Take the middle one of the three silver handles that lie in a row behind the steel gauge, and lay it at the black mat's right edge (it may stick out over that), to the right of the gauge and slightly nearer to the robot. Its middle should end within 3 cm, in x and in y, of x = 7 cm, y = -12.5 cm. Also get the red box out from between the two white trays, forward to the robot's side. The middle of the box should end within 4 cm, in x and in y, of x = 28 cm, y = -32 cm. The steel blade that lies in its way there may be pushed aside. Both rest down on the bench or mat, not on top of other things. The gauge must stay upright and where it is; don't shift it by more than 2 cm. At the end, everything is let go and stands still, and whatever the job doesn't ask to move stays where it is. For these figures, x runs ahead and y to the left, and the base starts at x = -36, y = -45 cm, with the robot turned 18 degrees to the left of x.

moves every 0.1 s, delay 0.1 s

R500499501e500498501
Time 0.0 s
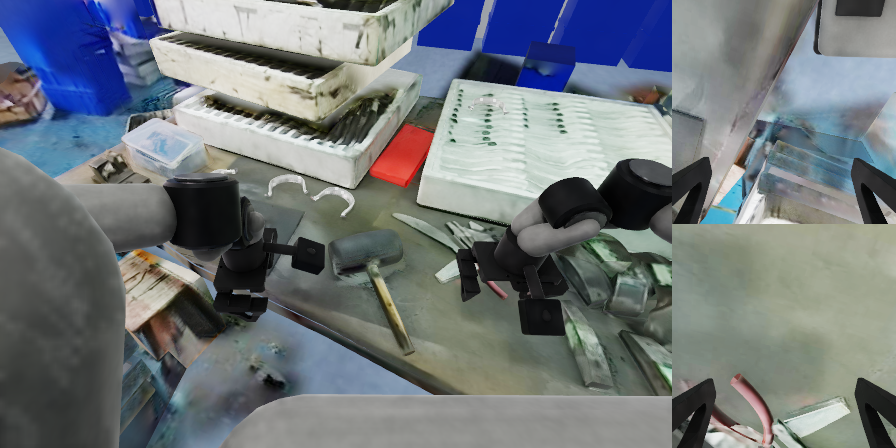C546 R564613322501600500400501504089e622555261 L470612324498600502500502400089e417525270

R500497503500502500500e501493503
R499494506e501485506
R499490509500504500500e501477509
R502487513501507499500e501469509
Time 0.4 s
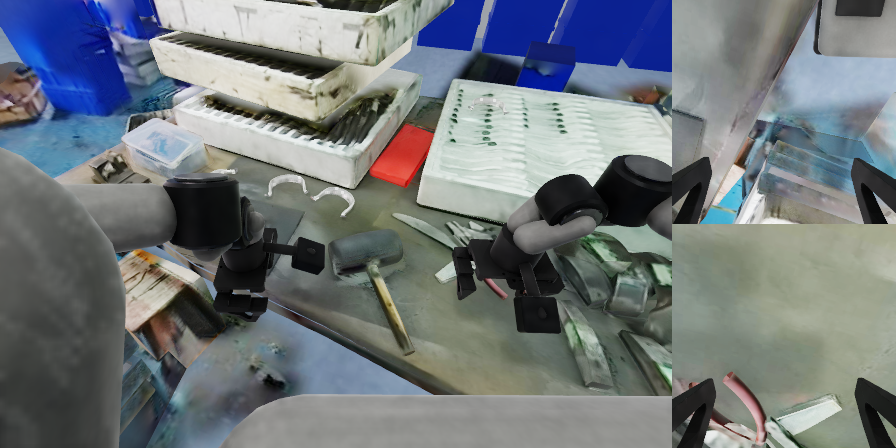C546 R562612323500600499400500505089e622552262 L470612324498600502500502400089e417525270

R504484514502508498500e501463508
R507483514503509498500e500459505
R511482515505511497500e499456501
R516481515506512496500e497454497
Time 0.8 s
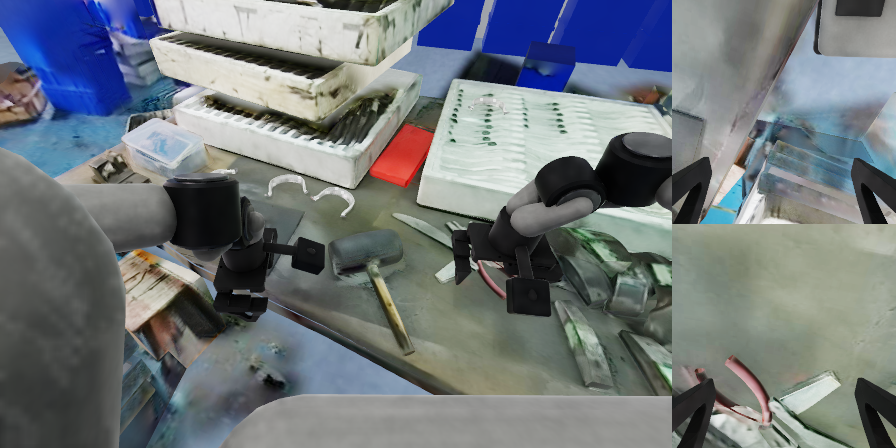C546 R562607326501600501402501518089e621536265 L470612324498600502500502400089e417525270

R520481515507513496500e496454492
R524480516509514496500e495456487
R527479515510514496500e494460483
R529480512511513496500e494464479
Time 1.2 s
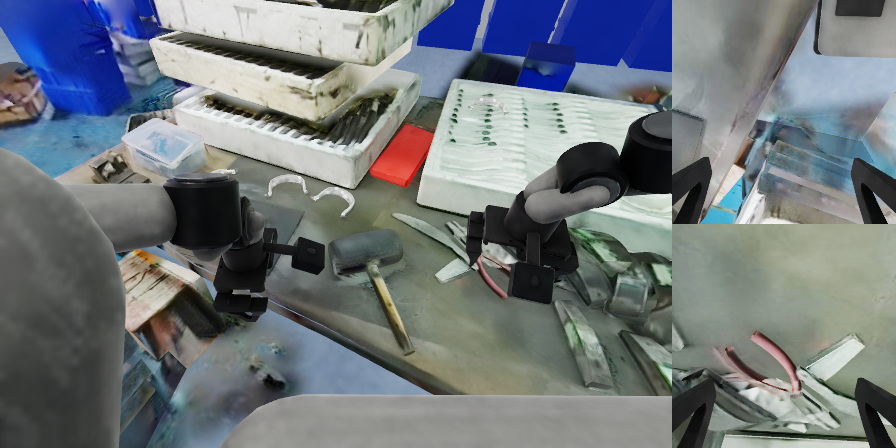C546 R567602329506600507405503532089e620522262 L470612324498600502500502400089e417525270

R530481511511512497500e494469478
R528483509510511497500e494475479
R526484509509510498500e494481482
R520487506507507499500e496486485
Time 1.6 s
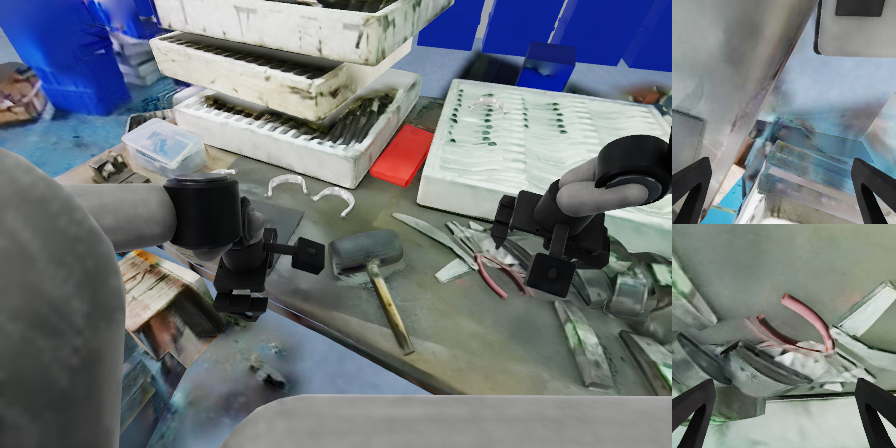C546 R577597331511598518411502546089e617511255 L470612324498600502500502400089e417525270

R515491505505505499500e497492490
R508496504502503499500e499496496
R505498503
R504499502
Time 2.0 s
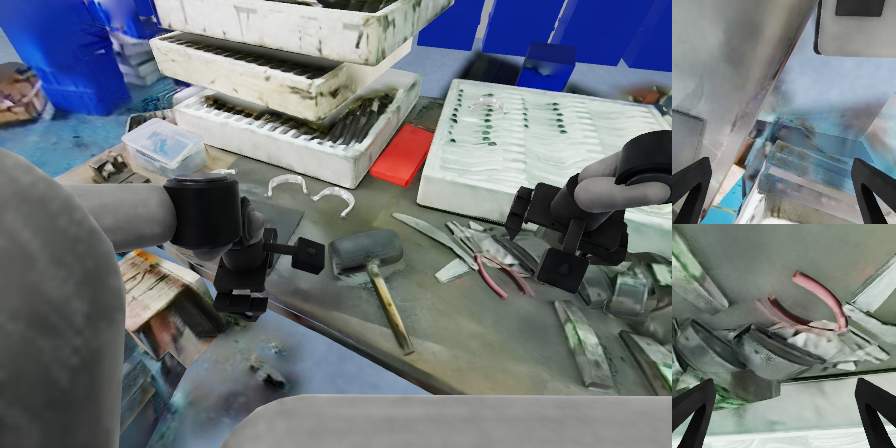C546 R581594332513597522414501551089e616508252 L470612324498600502500502400089e417525270

R502499501
R502500501
R502499501
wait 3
L502500501500501500500e500500501
L506498505501504499500e501500502
L512496511503507498500e502499504
L518494516504511497500e504499507
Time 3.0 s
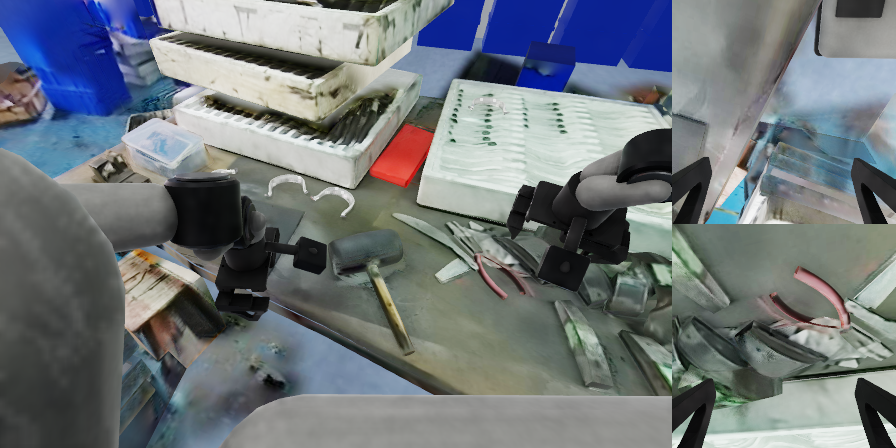C546 R581594333514597522414501551089e616508252 L472612325499600503498503400089e417525271

L525492520505515496500e505498510
L530490520505519496500e507498511
L533488520506522496500e508497513
L536487520506524497500e510495514
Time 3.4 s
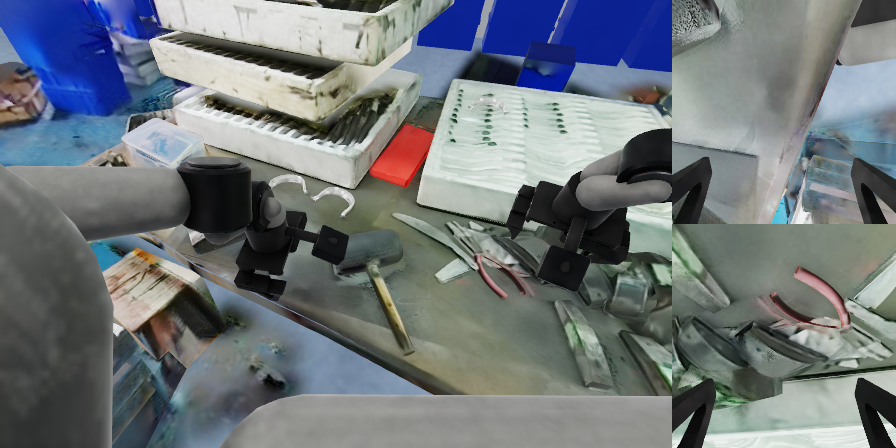C546 R581594333514597522414501551089e616508252 L482608333507599509476511404089e419524275

L537486518506526498500e511494516
L539483515506528498500e513493516
L538483511506529500500e513492516
L535484507506530502500e515491516
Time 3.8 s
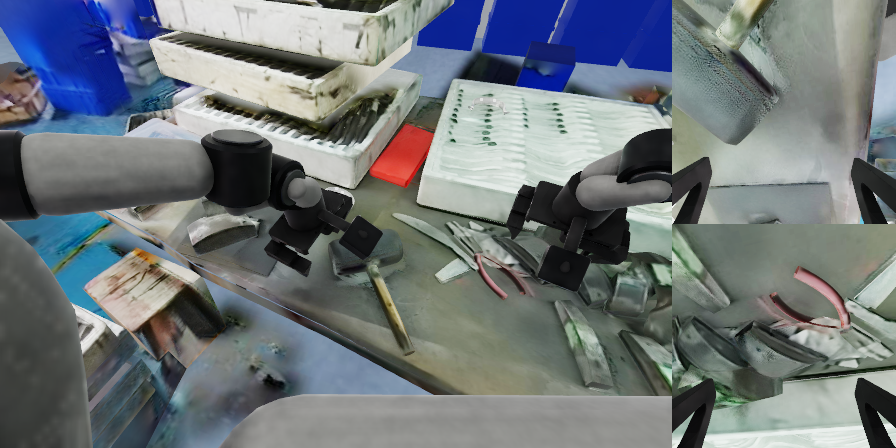C546 R581594333514597522414501551089e616508252 L497603339515598513443520420089e424522280

L534485503505531503500e516490516
L530486501505531505500e517489515
L525488499505530506500e518488515
L520489497504529507500e518487513
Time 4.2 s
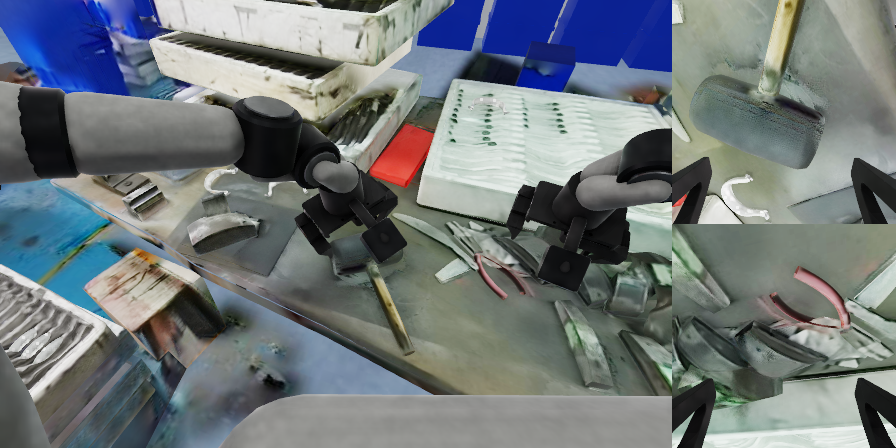C546 R581594333514597522414501551089e616508252 L512596340517598513412521458089e431517287

L515490496504527509500e518487512
L511492496504525509500e517488510
L508494495503523509500e517489509
L504495497503520509500e515490507
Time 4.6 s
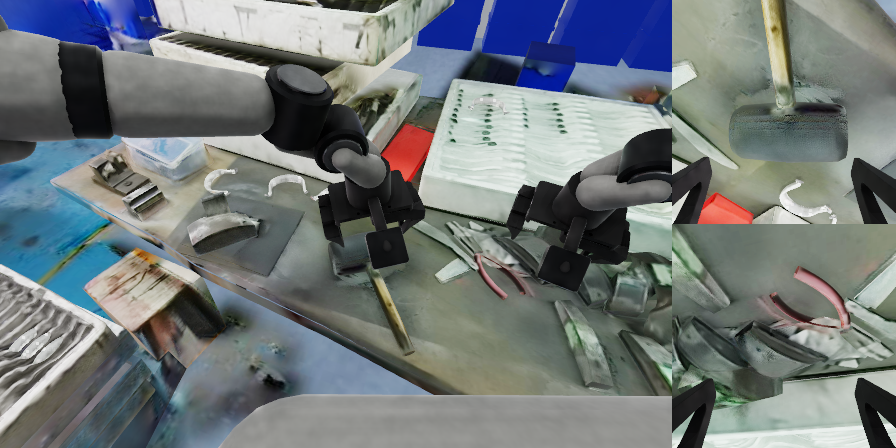C546 R581594333514597522414501551089e616508252 L516593338512599512402513488089e436513290

L502495498502517509500e514490506
L500496498502514508500e512492505
L499498499502510506500e508494503
L498499500501506504500e505497502
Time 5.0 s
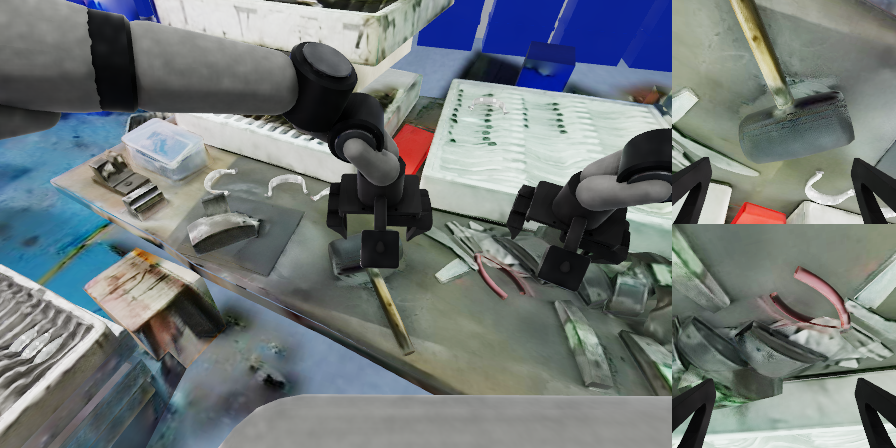C546 R581594333514597522414501551089e616508252 L518592336505599513401504510089e441510292

L498500501500503502500e503499501
L498500501
hold
hold
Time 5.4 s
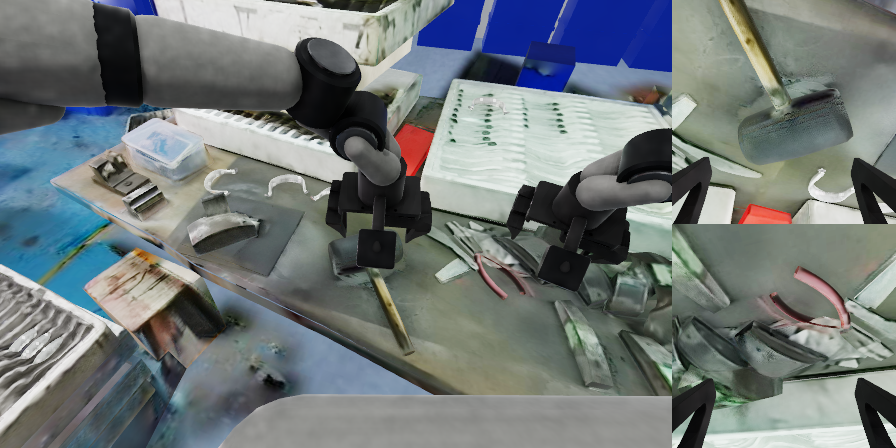C546 R581594333514597522414501551089e616508252 L517591336503599513401502514089e442509293

hold
B505502502
B509504504
B514506505
B517507507
B518507507
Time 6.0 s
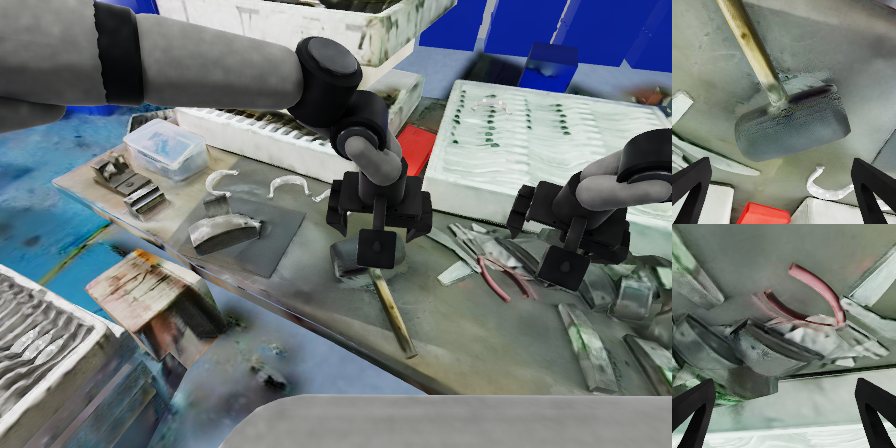C546 R581594333514597522414501551089e616508252 L517591337503599513401501514089e442509293

B518507508
B518508508
B518508507
B518508507
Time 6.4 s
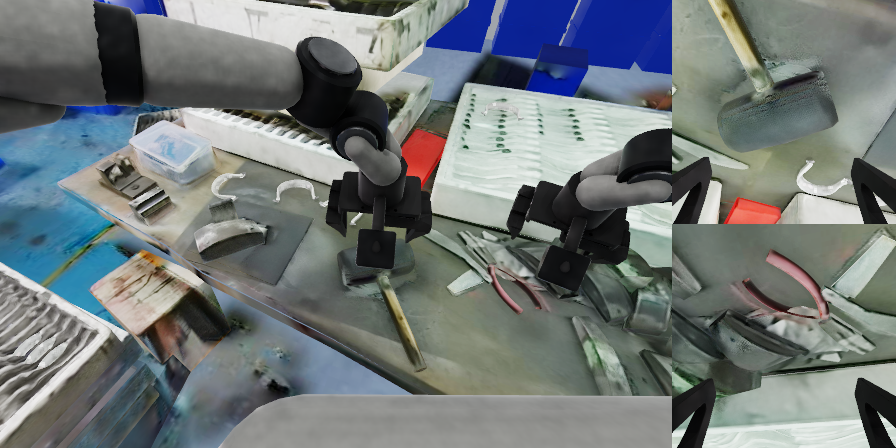C546 R579598331513597522414501551089e615511251 L515595334503599513401501514089e440513290

B518508507
B518508507
B518508507
B518508507
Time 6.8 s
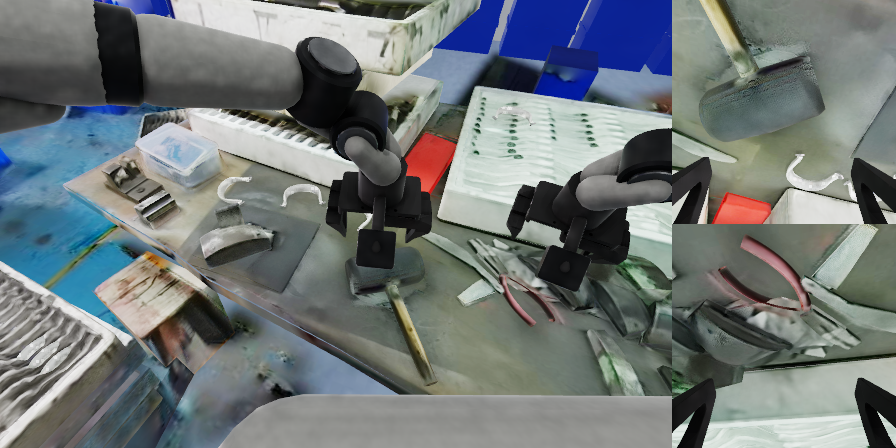C546 R580597333513597522414501551089e616511252 L516594335503599513401501513089e441512291

B518508507
B518507507
B518507507
B518507507
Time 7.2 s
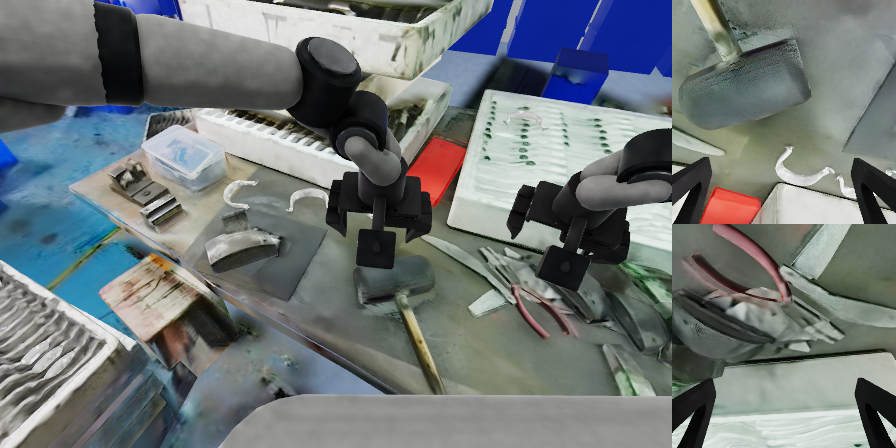C546 R578595333513597522414501551089e614509253 L514592336503599513401501513089e439510292

B518508507
B518508508
B518508508
B518508507
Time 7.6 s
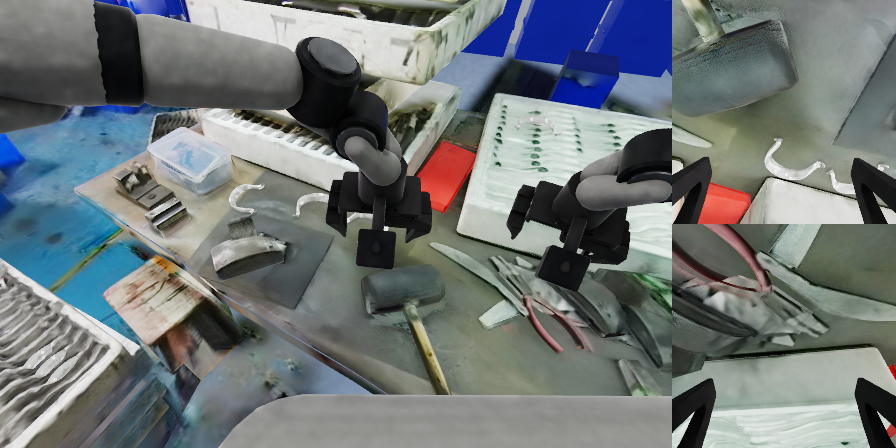C546 R577592333514597522414501551089e613506252 L513590336503599513401501514089e439507292

B518508507
B518508507
B518508507
B518507507
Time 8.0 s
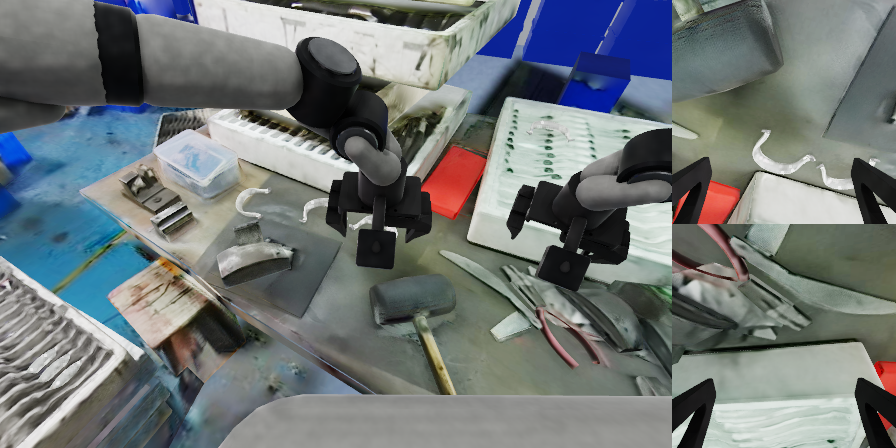C546 R578597332514597522414501551089e613510251 L514594335503599513401501514089e439512292

B518507507
B518507507
B518508507
B518508508
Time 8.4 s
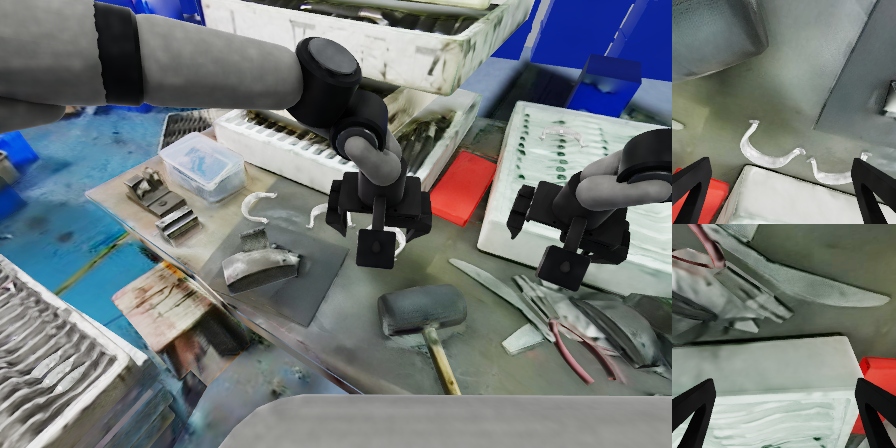C545 R578597333513597522414501551089e614511252 L514594336503599513401501514089e439512291

B518508508
B518508507
B518508507
B518508507
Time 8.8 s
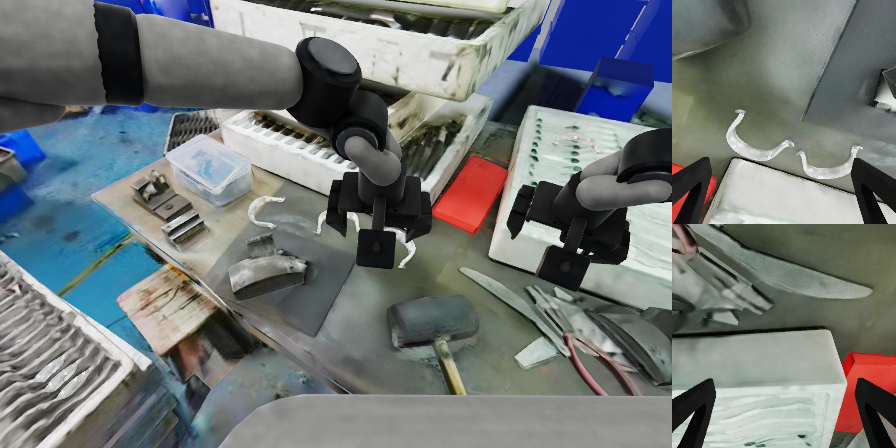C546 R580597333513597522414501550089e616510253 L515594336503599513401501513089e441512291

B518507507
B518507507
B518507507
B518508507
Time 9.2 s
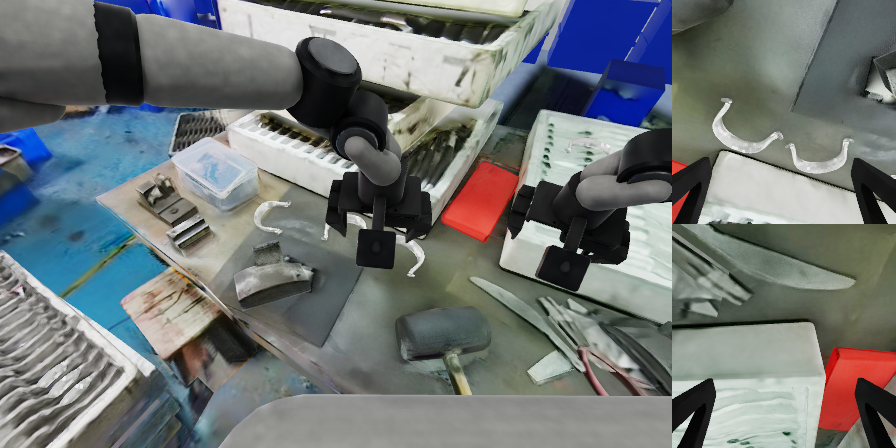C546 R577596332513597522414501551089e613510251 L513593335503599513401501514089e439511291

B519508508
B519508508
B519508507
B518507507
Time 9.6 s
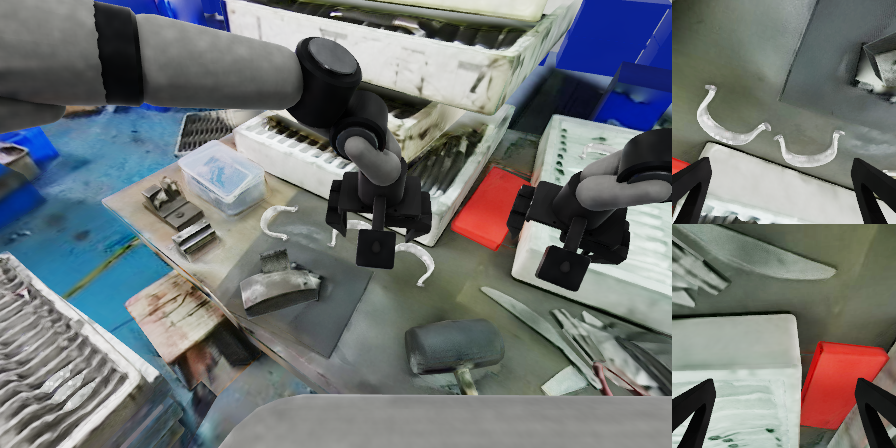C546 R578602331513597522413501549089e615516250 L514599333503599513401501512089e440517287

B518507507
B518507507
B518508507
B513506505
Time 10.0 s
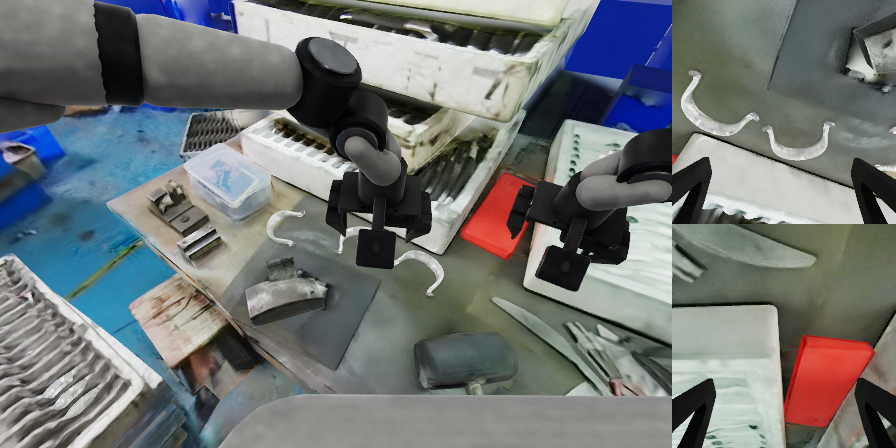C546 R579593336513597522414501551089e614507255 L514590339503599513401501513089e440508295

B509504503
B505502501
hold
hold
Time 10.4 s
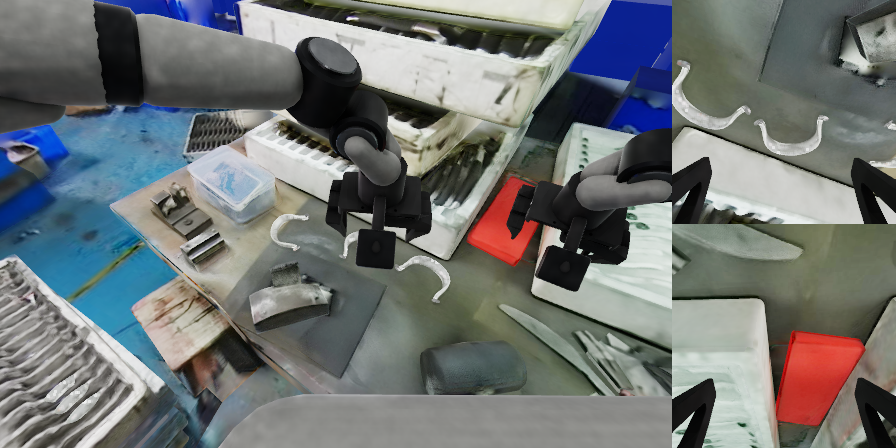C546 R581597328513597522414501551089e617511247 L517594331503599513401501514089e443512287

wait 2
L500501502e501500500
L502503506502501499500e502500501
L504505512504502497500e503501503
L507507516504503495500e505502504
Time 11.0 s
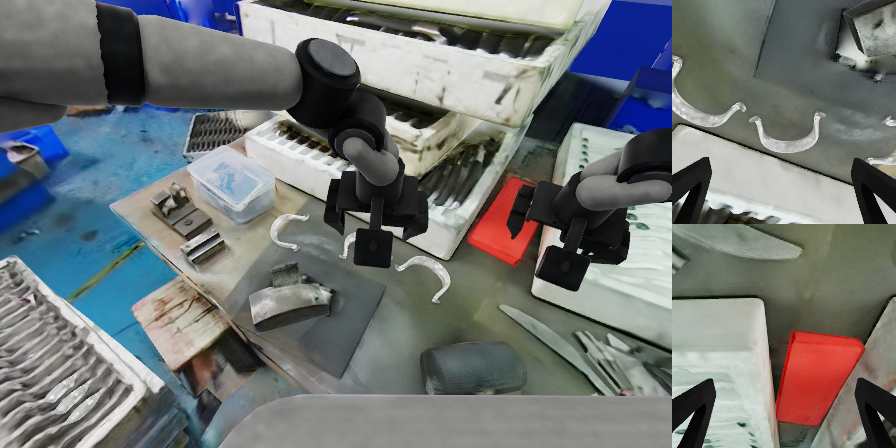C546 R581597328513597522414501551089e617511247 L517595333503599515401501514089e443512287

L508509521505504494500e507503506
L508511523506506493500e508504507
L509512524506508492500e509505507
L508513525506509493500e511505508
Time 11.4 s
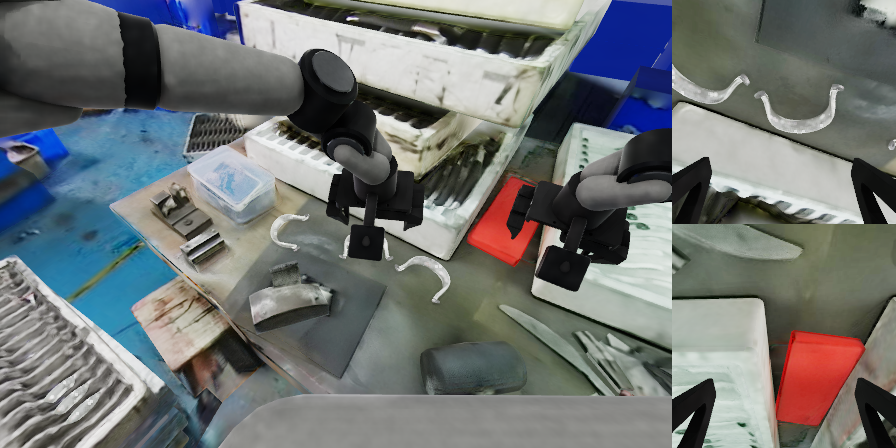C546 R581597328513597522414501551089e617511247 L519598342512596523403507521089e446513289

L507514524505510493500e512506509
L506515521504512493500e512507509
L504515519504514494500e513507509
L502515516503515496500e514507509
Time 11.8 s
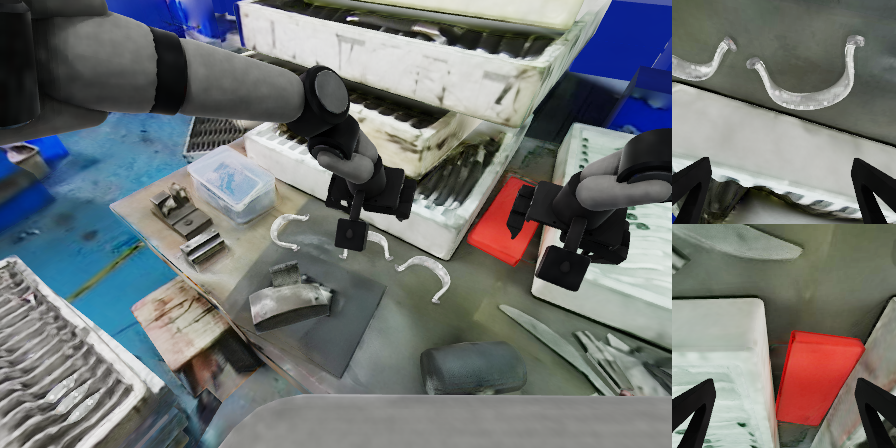C546 R581597328513597522414501551089e617511247 L520604353524593529408513536089e450515292

L500514512502516497500e514507509
L498514509500516498500e514507508
L494514505498516499500e514507508
L493512503497516500500e514506507
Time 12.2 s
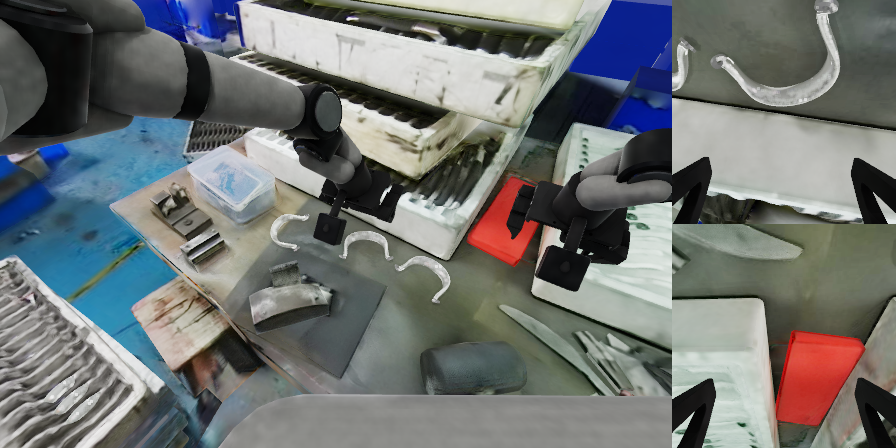C546 R581597328513597522414501551089e617511247 L517609359533591525418514556089e455517295

L492511500497515501500e513506506
L491509498496514502500e512505505
L490508496495513502500e512505505
L490506496495511503500e511505504
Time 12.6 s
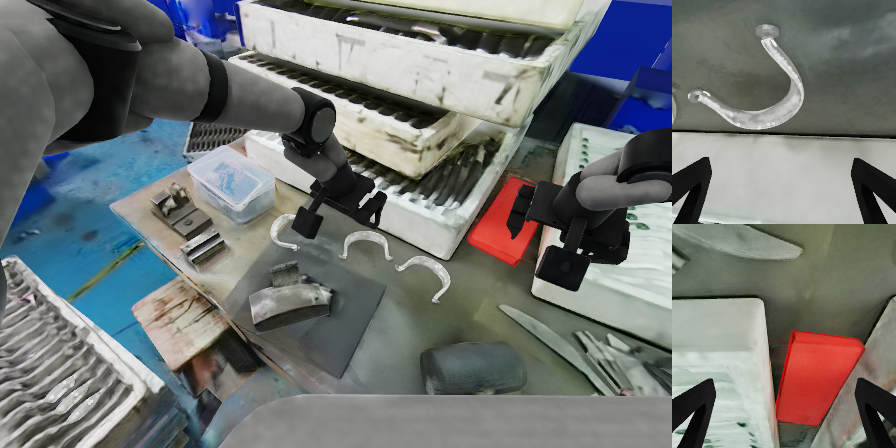C546 R581597328513597522414501551089e617510247 L512613360534593515431514571089e459519297

L491504496495509503500e509504504
L493502496495507502500e508504503
Re500501498 L491504493494503500500e516494500
R498498499e499505495 L490505490494502500500e528482497
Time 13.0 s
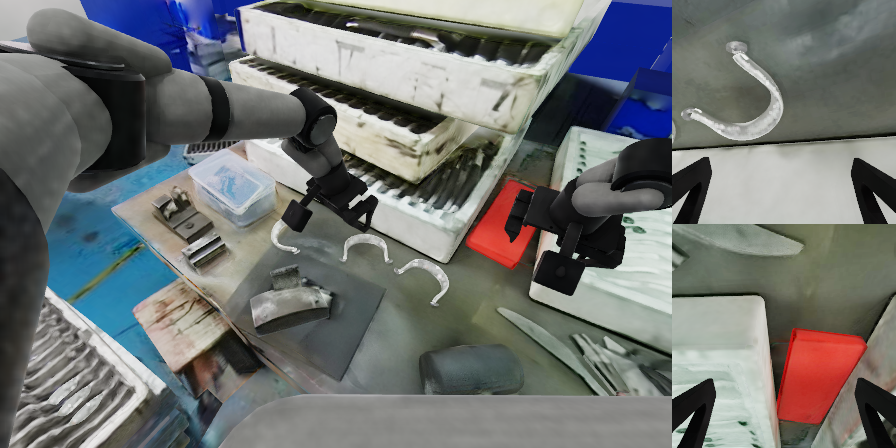C545 R575600331513597523414500551089e611513251 L502618363530595509439512578089e451529302

R502504494e495507492 L499498495496502498500e535477497
R502503497e495513489 L502493500497502498500e537476496
R498490510504499500500e497518488 L503496499497502498500e538478497
R504509492e493516487 L502498499497502498500e538479497
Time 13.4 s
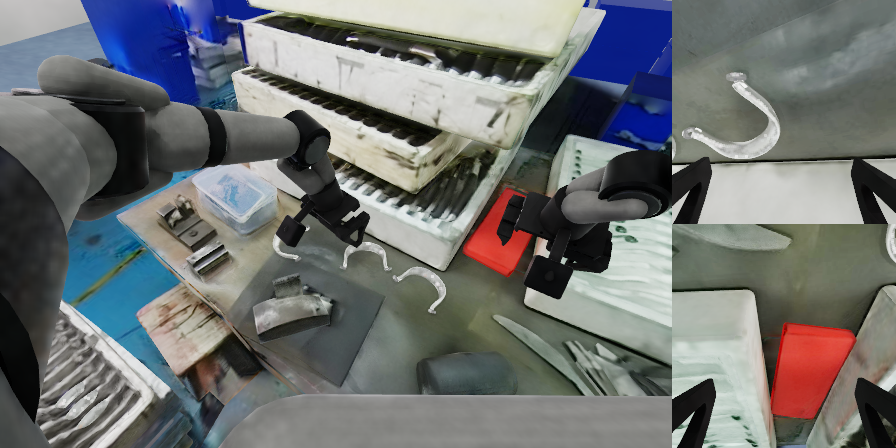C545 R578599337512595528414496550089e617514254 L505622364529595506439513578089e453533305

R507519484495501499500e490513488 L502498499497502498500e538479497
R503504497e488510489 L502498499498502499500e539479497
R503500501e488509489 L501499500498502499500e539479497
Re488509490 Le539479497
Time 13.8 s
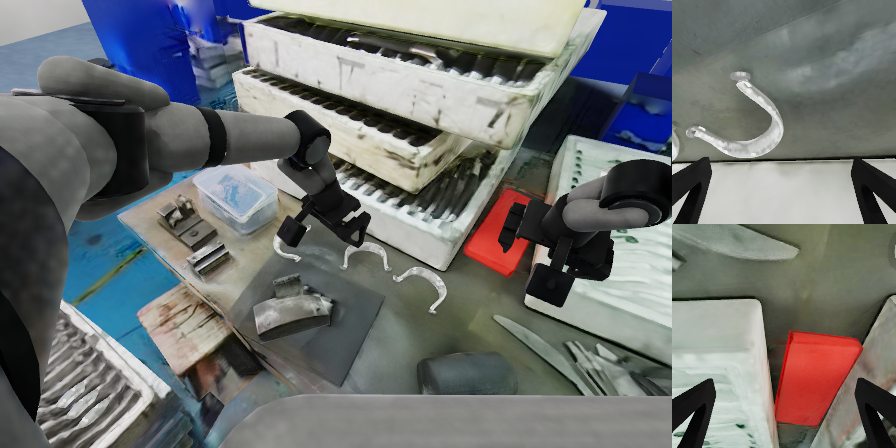C545 R580604332513597522415499552089e618515254 L505622364530595506440514578089e453533305

Re488510490 Le539478497
Re488509490 Le539478497
Re488509490 Le539478497
Re488509490 Le539478497
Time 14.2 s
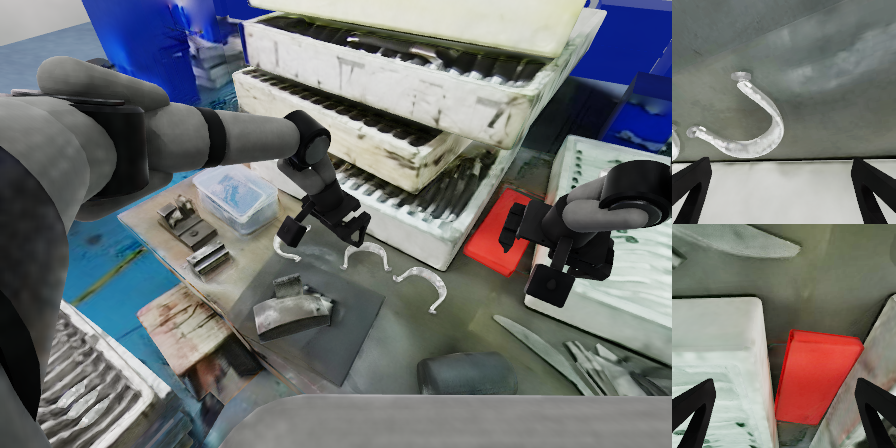C545 R580604333513597522414500552089e618515254 L505622364530595506440515578089e453533305

Re488509490 Le539478497
Re488509490 Le539478497
Re488509490 Le539478497
R500499500500500500474 L503504500500502500460
R500499500500500500474 L506509501500504500460
R500499500500500500486 L508514498501503500465
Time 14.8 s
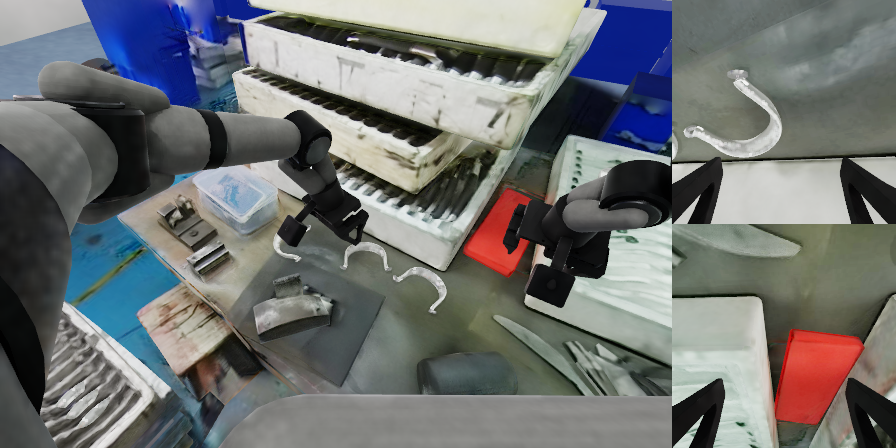C545 R580604333513597523414500552069e618516253 L506622364530595506440513579065e452534305

L505512498500502500486
L503506499
L503501500
L502501501
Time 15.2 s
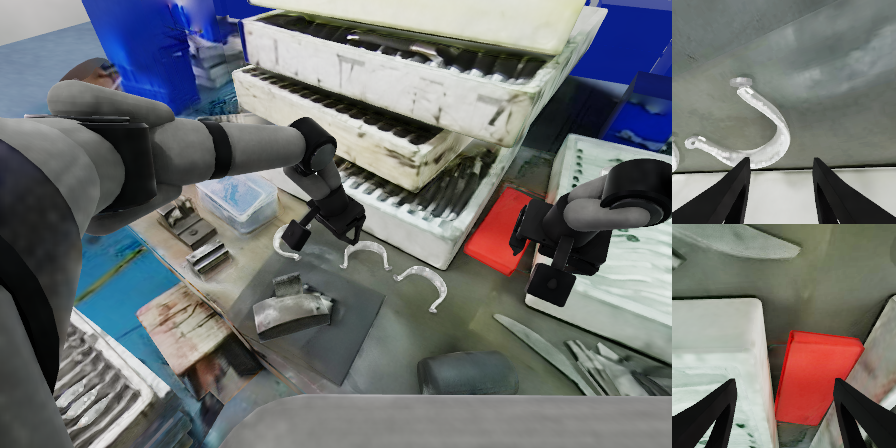C545 R580604332513597522414500552061e618515253 L507624363530595506442514580039e452537305

L502501501
L502501501
L502501501
hold
hold
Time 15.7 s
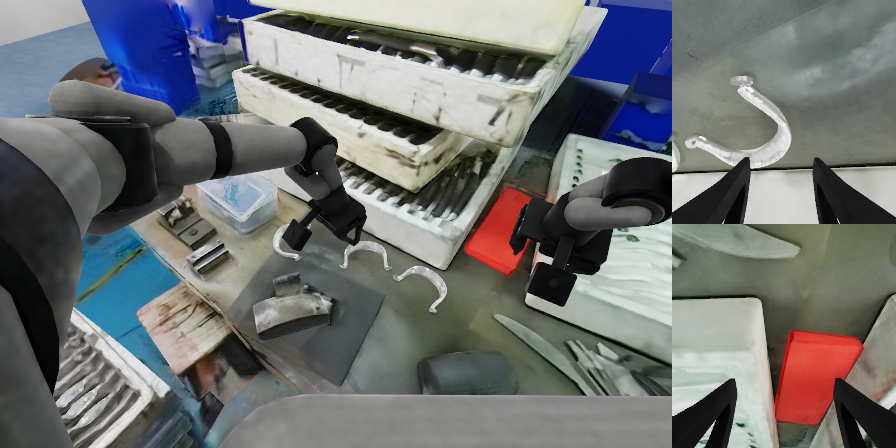C545 R580603332513597522414499552061e618515253 L508624363530595506442513581040e452537306

hold
R500501500500500500474 L500507500499497501490
R500501500500500500474 L501513500498495501490
R500501500500500500485 L502517499498494501495
L503518498497494501500
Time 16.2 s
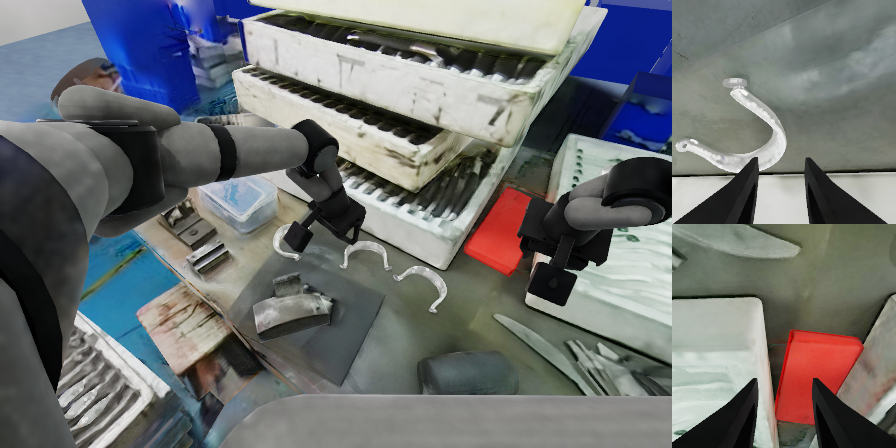C545 R580603332513597522414500552034e618515253 L508627364529596506440513579029e454539306

L503517499497493502500e511507503
L503514499498494501500e509505503
L503508498499498501471
L501503500500499500471
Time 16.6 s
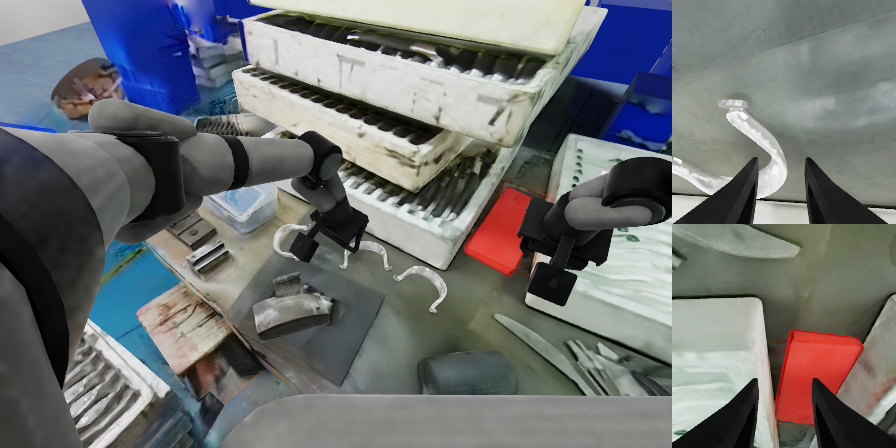C545 R580603332513597522414500552033e618515253 L508632364527596505434515573022e456541307

L500502500500499500485
L499502500500499500492
L499502500500499500492
L500502500500499500492
L500496500
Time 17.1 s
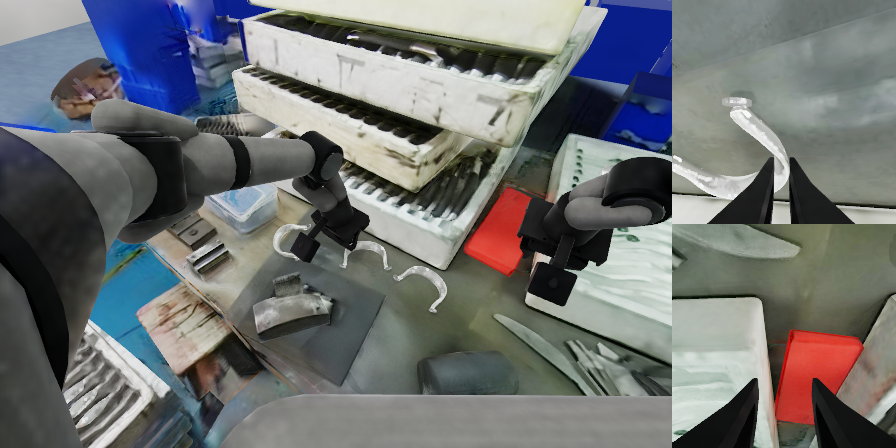C545 R580603332513597522414500552033e618515253 L509632364527596505433515573009e457541307

L499490500
L499485501
L498487501
L501489498
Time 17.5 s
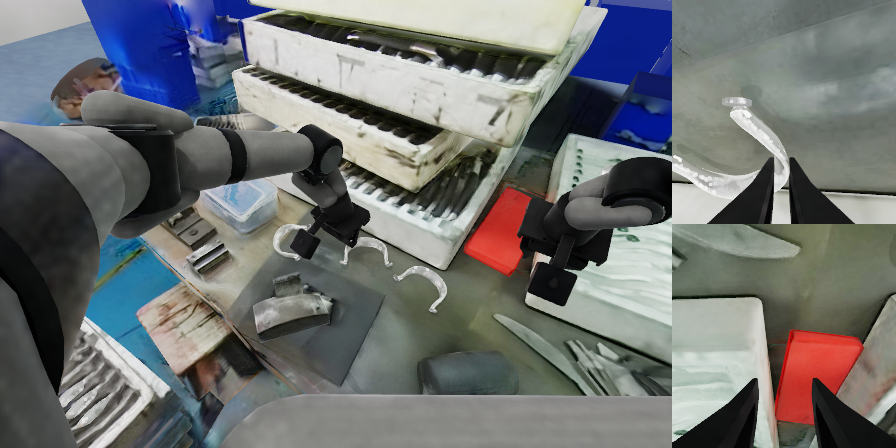C545 R580603332513597522414500552033e617515253 L509628364527596506433515573009e456539307

Re496497501 L503489495
Re495496501 L505487495
R499500504 L504486496
R496499505 L503487495
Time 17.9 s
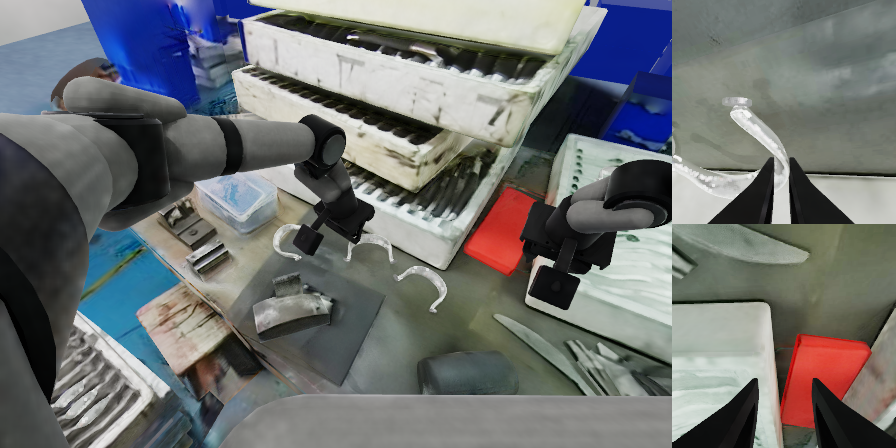C545 R581603332514597521415501552033e617514253 L511625362527596505433515573009e454537306

R499504499 L503488495e493500498
R500504498 L502490496e493502498
R500502499 L501495498
R502501501 L500498496
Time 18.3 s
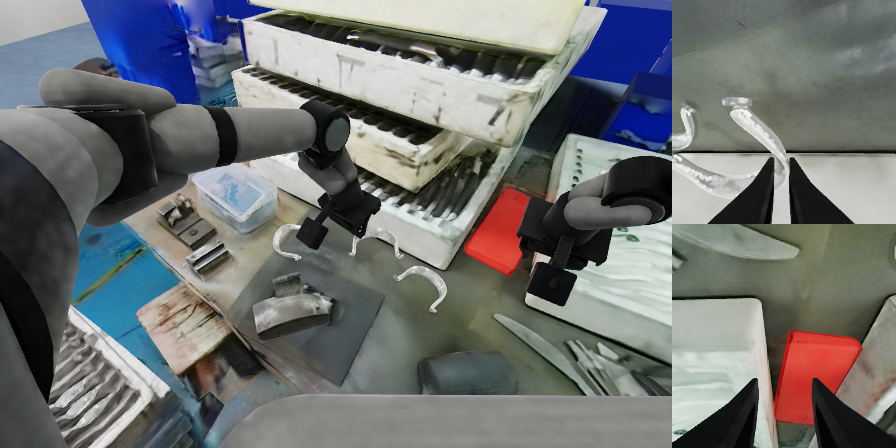C545 R580603332513597522414500551033e617514253 L513619361527596506433514573009e452535306

L502495496
L503493496
L502492498
L501492498
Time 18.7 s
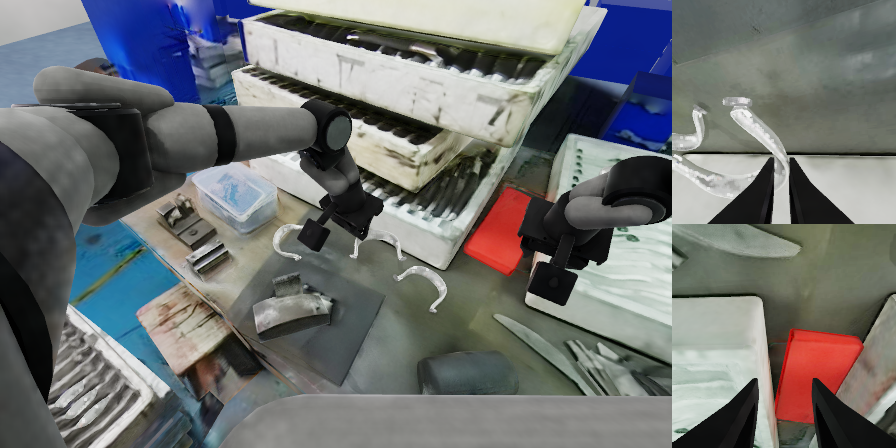C545 R580603332513597523414500552033e616513253 L513618359527596505433515573009e452535306

L501493498
L502494499
L501494499
L502493499e496503499
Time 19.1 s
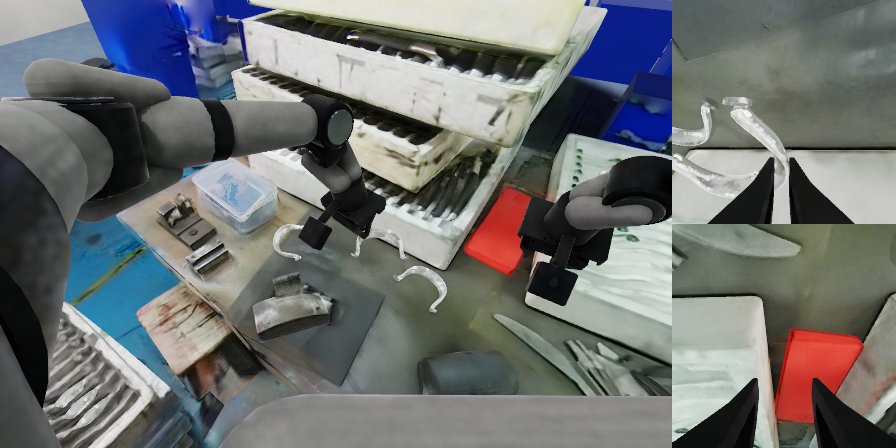C545 R580603332513597523414500552033e616513253 L514617358526596505433515573009e451534305

L502493499e496503499
Re496497502 L501496499
Re496497502 L499499496
R499497504 L500497496
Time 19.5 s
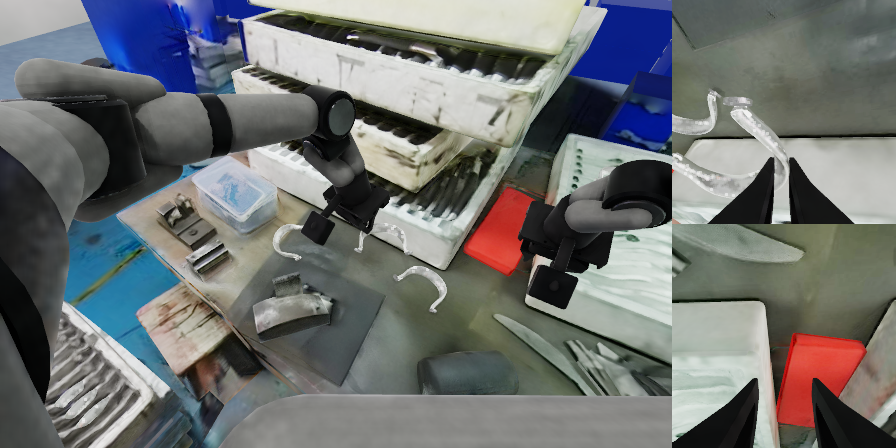C545 R580604331513597521415501552033e616513253 L515614358527596506433514573009e451533305

R498496504 L501496497
R500504496 L501496498
R500505495 L501495498
R500502499 L501496498
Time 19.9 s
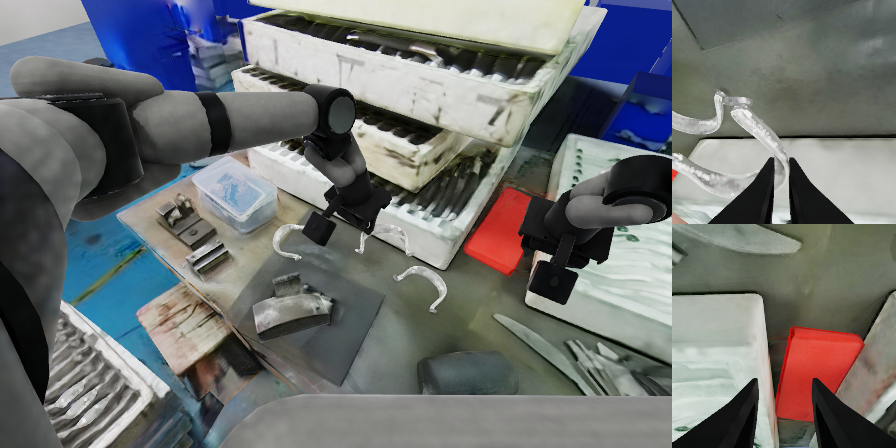C545 R580603333513596523414500551033e616512253 L516613357527596506433515573009e450533305

L500498499
hold
R501502499
hold
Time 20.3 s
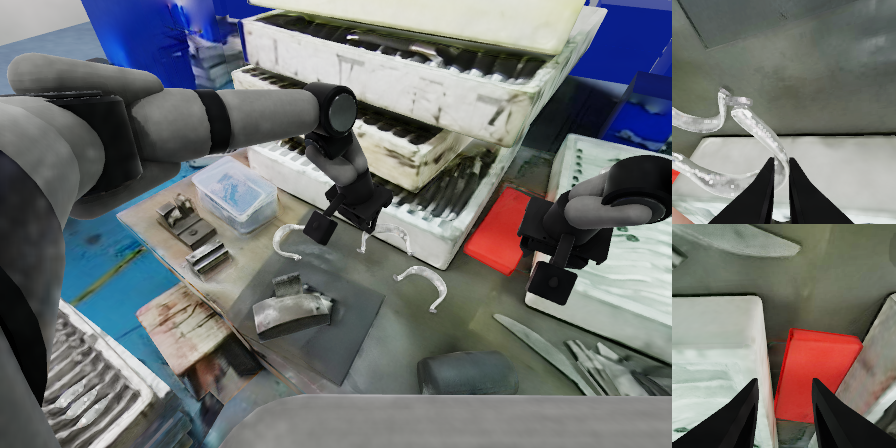C545 R580603332513596523414500551033e615512253 L516612357527596505433515573009e450532305

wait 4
L500502499e498501499
L500505497503499499492e493500497
L501508494506498497492e486500493
L501512490507496495492e481500489
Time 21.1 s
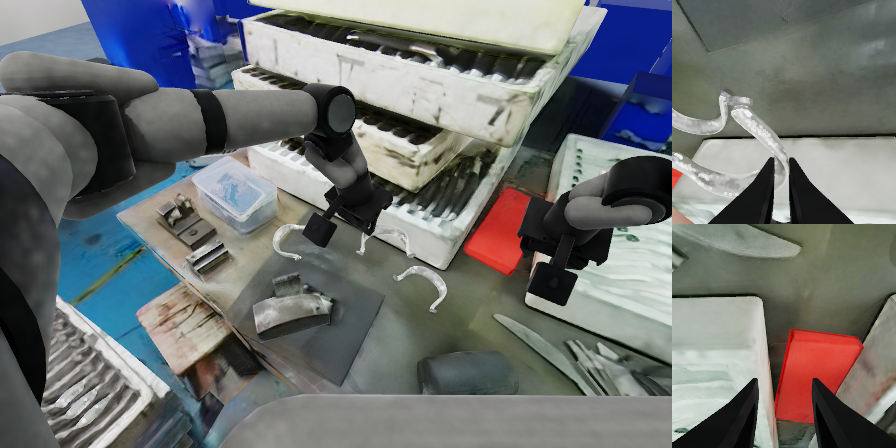C545 R580603332513596523414500551033e615512253 L516612355527596508433513573009e448532304

L499514485507492495492e477500486
L497515478507488494492e473499482
L495513472505485494492e471498478
L491511466502480494492e471497476
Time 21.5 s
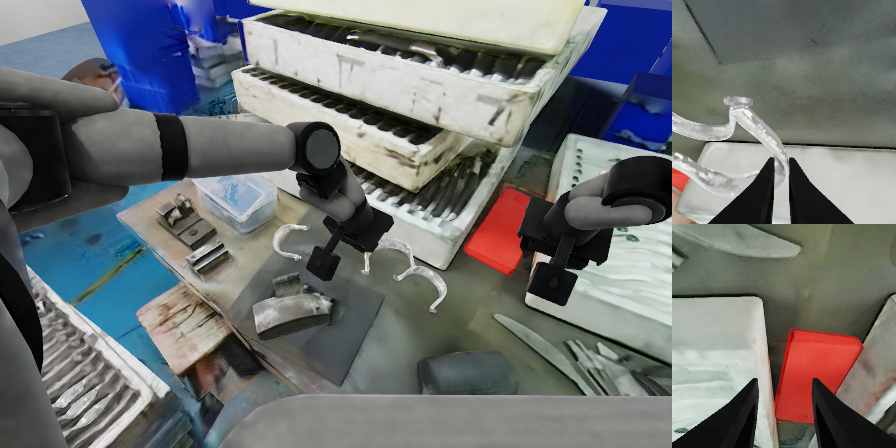C545 R580603332513596523414500551033e615512253 L517617348532592521425511565009e439531298

L487509462500476495492e472496473
L482507458497474497492e473495472
L478505457494472500492e476495472
L477503457492472501492e480494473
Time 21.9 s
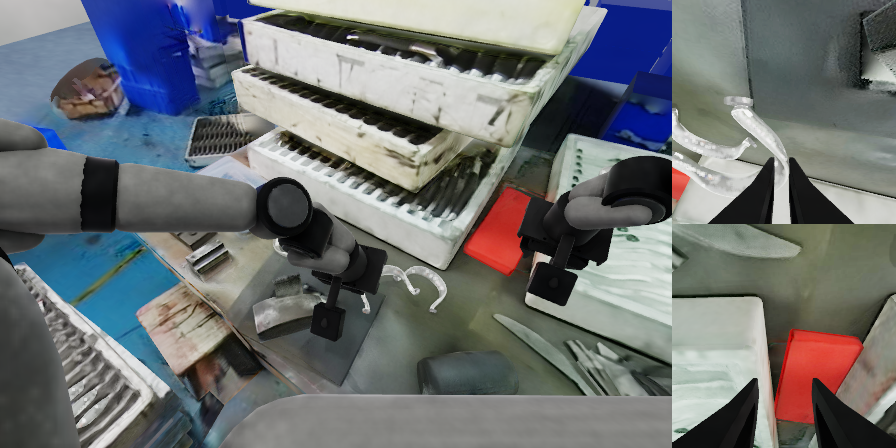C545 R580603332513597523414500551033e615512253 L511620331528591530409516537009e428528288

L478502458491474502492e483495475
L480501463491477503492e487496478
L485500471492482502492e491497484
L491501482495489501492e494499490
